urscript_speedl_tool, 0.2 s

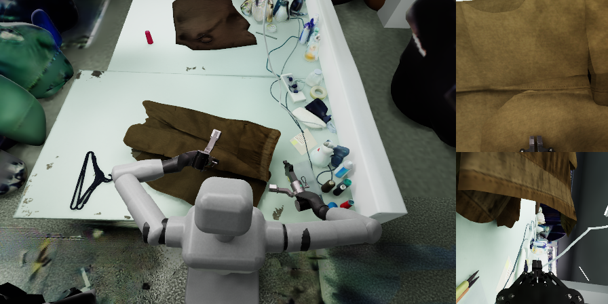R 339 1164 590, -24 14 96, -4 -99 13, 0. L -55 1175 612, 20 85 48, 92 0 -39, 5. Camera 1288, 2 87 49, 100 -2 0

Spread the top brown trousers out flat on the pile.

speedl(in_tool([0.000, 0.000, 0.000, 0.00, 0.00, 0.00]), a=5) # right
rq_move(255) # right
speedl(in_tool([0.105, -0.026, -0.040, 0.01, 0.06, 0.02]), a=5) # left
rq_move(102) # left
